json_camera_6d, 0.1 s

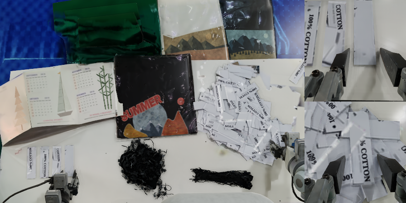R 451 142 1398, -3 -27 96, 100 -5 1, 47. L -296 250 1377, -3 -43 90, 100 -5 1, 43. Camera 1408, 0 -25 -97
{"right": {"position": [0.451, 0.142, 1.398], "rotation": [-0.044, -0.960, -0.275, 0.999, -0.050, 0.015], "gripper": 0.047}, "left": {"position": [-0.296, 0.250, 1.377], "rotation": [-0.040, -0.902, -0.431, 0.999, -0.049, 0.010], "gripper": 0.043}}

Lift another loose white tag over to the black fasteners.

{"right": {"position": [0.451, 0.145, 1.399], "rotation": [-0.044, -0.961, -0.274, 0.999, -0.050, 0.014], "gripper": 0.028}, "left": {"position": [-0.294, 0.247, 1.366], "rotation": [-0.034, -0.902, -0.430, 0.999, -0.042, 0.008], "gripper": 0.056}}
